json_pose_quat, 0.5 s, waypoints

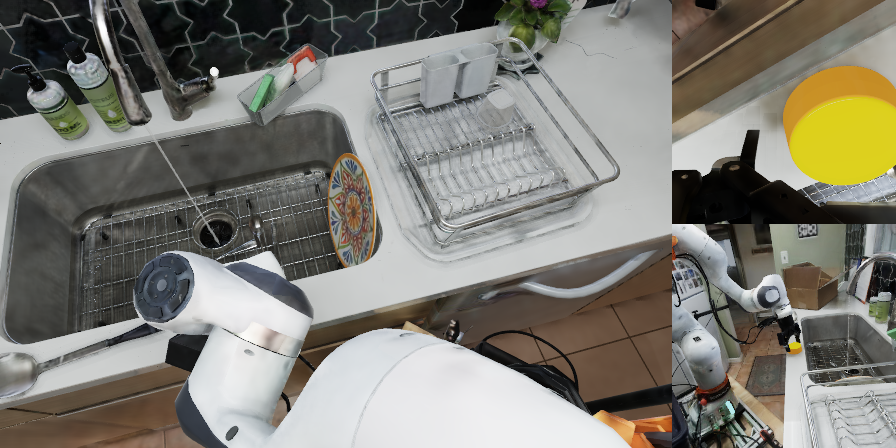R 366 -118 23, 2 -24 -97, 98 19 -2, 88. Camera 136 -2 748, 25 -40 -88, -86 -51 -2
{"arm": {"position": [0.366, -0.118, 0.023], "rotation": [0.086, 0.630, 0.767, -0.085], "gripper": 0.088}}

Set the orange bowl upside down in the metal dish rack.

{"arm": {"position": [0.370, -0.112, 0.015], "rotation": [0.067, 0.640, 0.763, -0.057]}}
